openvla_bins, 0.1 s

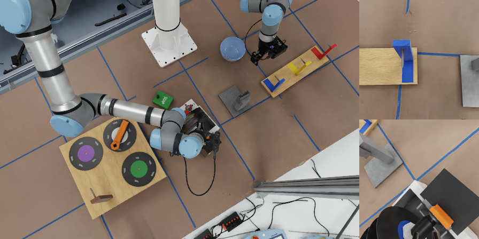R 101 72 1250, 20 -6 98, -9 99 8, 21. L 432 -308 1359, 16 42 90, -84 54 -10, 87. Camera 1445, 0 -26 -97

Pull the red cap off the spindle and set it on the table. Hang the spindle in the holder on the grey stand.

126 128 132 136 134 148 67 109 138 124 126 128 126 255
